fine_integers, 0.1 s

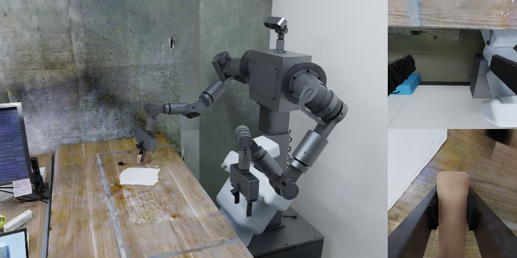R 691 -214 37, 30 -3 -95, 28 -95 12, 23. L 412 531 96, -2 0 -100, 1 -100 0, 96. Camera 1023 1617 893, -32 -88 -34, -94 34 0
69141,-21413,3740,29904,4652,4526,2256,41150,53061,9594,-31366,-234,301,9600

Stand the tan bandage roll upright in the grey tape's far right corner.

69117,-21430,4269,29902,4672,4499,1321,41150,53061,9593,-31366,-234,301,9600
